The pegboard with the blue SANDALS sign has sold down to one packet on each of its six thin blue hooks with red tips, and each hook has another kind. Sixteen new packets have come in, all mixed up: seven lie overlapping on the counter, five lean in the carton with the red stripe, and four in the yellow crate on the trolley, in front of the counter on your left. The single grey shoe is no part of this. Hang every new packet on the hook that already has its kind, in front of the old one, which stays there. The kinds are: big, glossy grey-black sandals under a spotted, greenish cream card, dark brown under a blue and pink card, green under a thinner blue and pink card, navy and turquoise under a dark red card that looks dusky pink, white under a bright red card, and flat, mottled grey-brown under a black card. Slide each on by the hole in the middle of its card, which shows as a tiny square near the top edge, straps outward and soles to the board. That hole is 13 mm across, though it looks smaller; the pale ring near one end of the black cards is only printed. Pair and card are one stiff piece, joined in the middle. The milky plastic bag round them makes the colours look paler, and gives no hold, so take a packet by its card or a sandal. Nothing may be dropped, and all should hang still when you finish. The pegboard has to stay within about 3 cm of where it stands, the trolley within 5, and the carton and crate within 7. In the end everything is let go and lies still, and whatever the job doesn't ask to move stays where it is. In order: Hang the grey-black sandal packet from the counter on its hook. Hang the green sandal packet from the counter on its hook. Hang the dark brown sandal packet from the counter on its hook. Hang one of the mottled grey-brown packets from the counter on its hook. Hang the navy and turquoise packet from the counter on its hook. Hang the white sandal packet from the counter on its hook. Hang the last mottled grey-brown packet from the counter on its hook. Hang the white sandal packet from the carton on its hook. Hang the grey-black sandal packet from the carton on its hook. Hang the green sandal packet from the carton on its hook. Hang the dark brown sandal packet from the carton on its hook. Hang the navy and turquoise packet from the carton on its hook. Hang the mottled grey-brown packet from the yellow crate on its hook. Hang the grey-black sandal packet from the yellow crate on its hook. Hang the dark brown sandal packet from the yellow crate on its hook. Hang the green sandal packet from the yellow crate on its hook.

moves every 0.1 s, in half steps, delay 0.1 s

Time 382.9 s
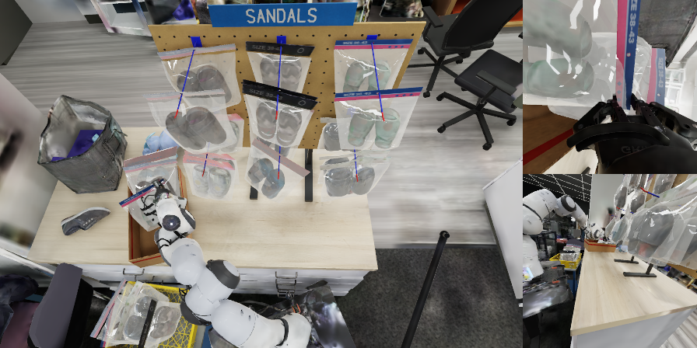C561 R357820422457548576472413540035e443759289

R501510504
R501510504
R501508504
R501508504
R501508504
R501508504
R501508504
R501508504
R501508504
R501508504
R501508504
R501508504
R501508504
R501508504
R501508504
R501502502
R501496502
R502472499
R503448497
R504412493
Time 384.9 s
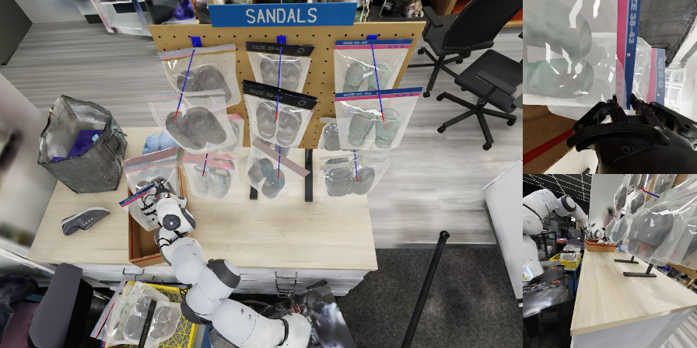C561 R357820423457549576472413540035e443759289

R507380488
R512352484
R514340477
R520346469497504497490
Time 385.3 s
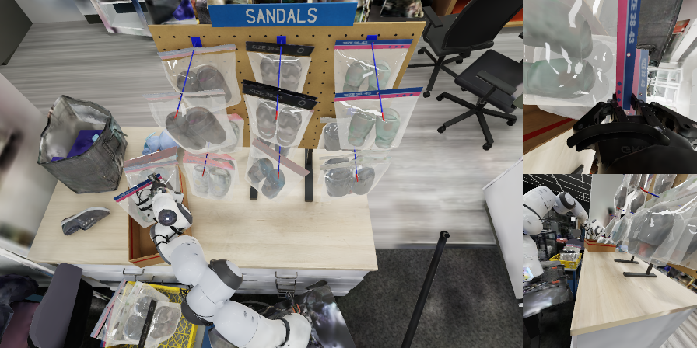C561 R356806423456548576473412539035e445754287

R525358463496506495490
R536380460497510490490
R544400460497514489490
R556414458496518487490
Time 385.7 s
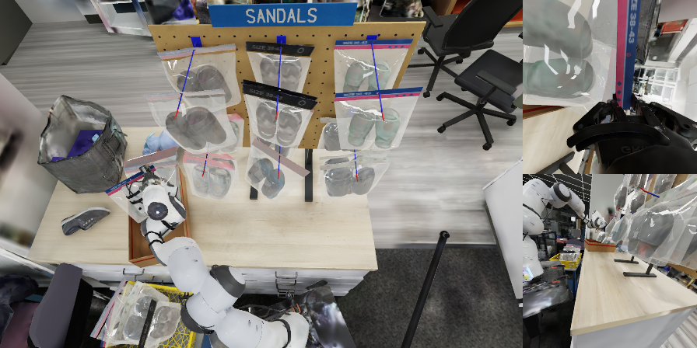C561 R358785421459548577470413539035e448746281

R566424457495522485490
R578422454497524482490
R586420451497526482490
R595412447495530485490e514454408
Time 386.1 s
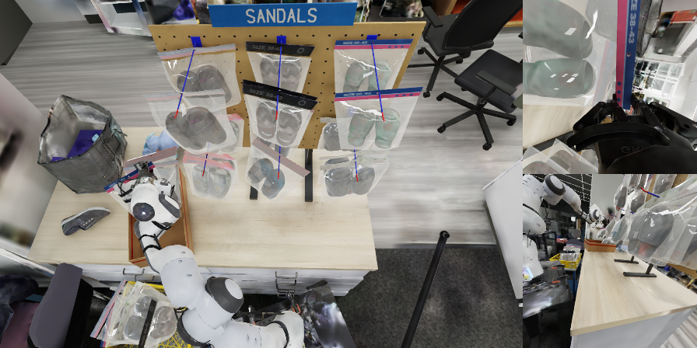C561 R363772417471551581464416540035e448741271

R602410442495532485490e516458407
R609406438498534486490
R612406435498536486490
R622410432500538487490
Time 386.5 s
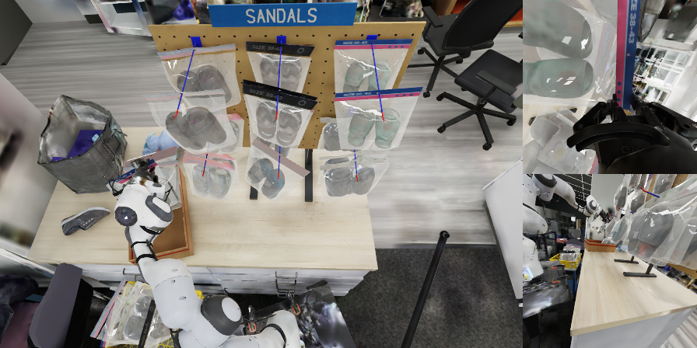C561 R373756410489551585460419544035e448737259

R627414430501540489490
R633420429502540493490
R636426430503540497490
R640436431506540498490e515492410
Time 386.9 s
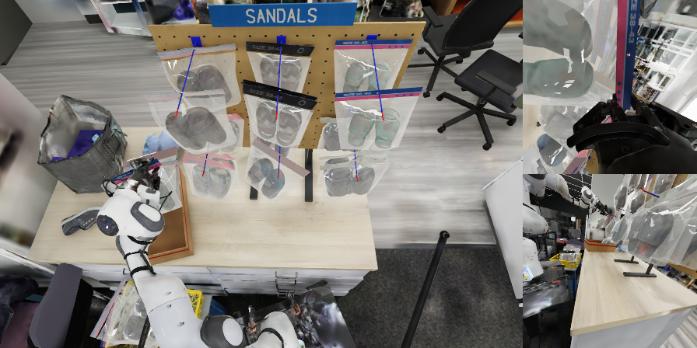C561 R387739399507548587462421547035e450734248

R644444432508540500490e508502410
R639458442510538499490
R631470448510534499490
R625480456508530500490
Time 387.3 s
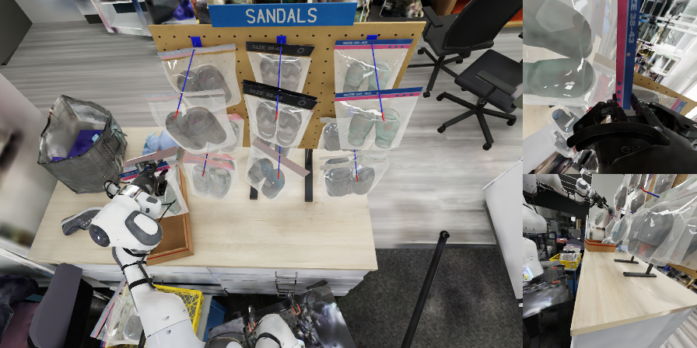C561 R401726389521544587468419549035e452733237

R602496471504524501490
R605500475505522503490
R611500473505520503490
R622496470505522503490
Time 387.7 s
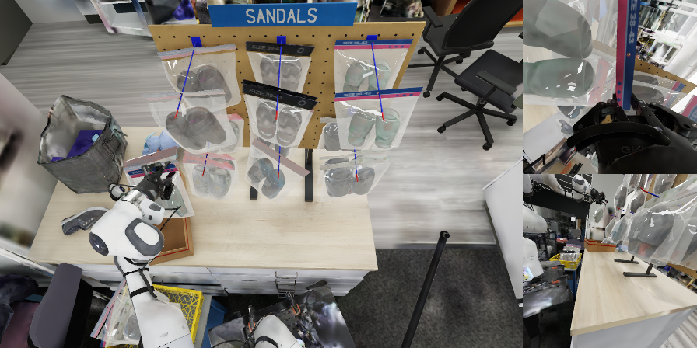C561 R411720383529539587471417547035e452735229

R605504475503518503490
R607506474503516503490
R611506475503514503490
R623502471503516503490
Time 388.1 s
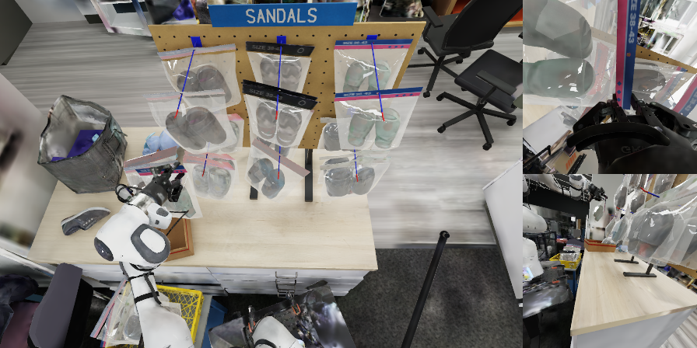C561 R421715378534536587473415545035e453736223

R604510479501512502490
R607510480501510502490
R610512484500508500490
R622508482502506499490
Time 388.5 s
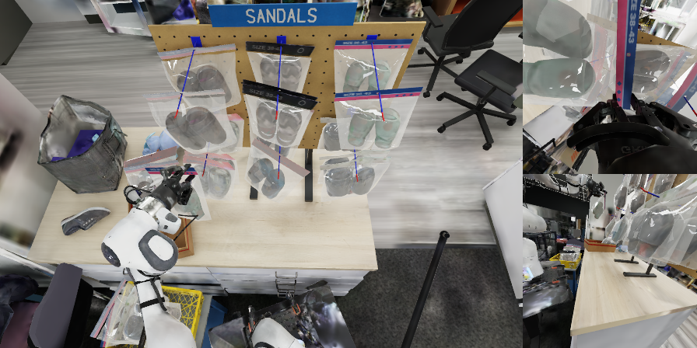C561 R432710374538533586476413544035e455736218

R605516487
R607518487
R611520486498502501490
R621516485500502500490
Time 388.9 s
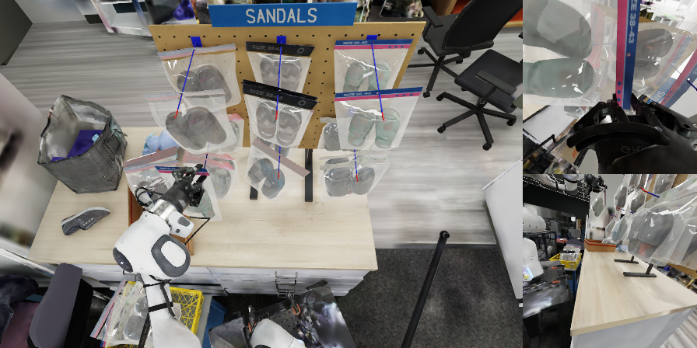C561 R443705370540530587477412541035e457737213

R604522492
R606526491
R608528493496498499490
R618524490498498499490
